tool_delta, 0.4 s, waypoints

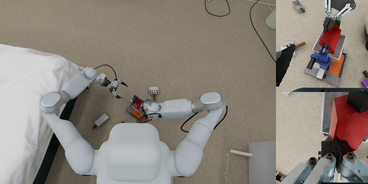R 36 1279 382, -22 86 47, -60 26 -76, 3. L -89 1167 419, 83 49 -28, -31 0 -95, 101. Camera 1495, 0 94 34, 100 0 0

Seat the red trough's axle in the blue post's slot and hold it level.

R502502505499500501497 L500500500500500500501
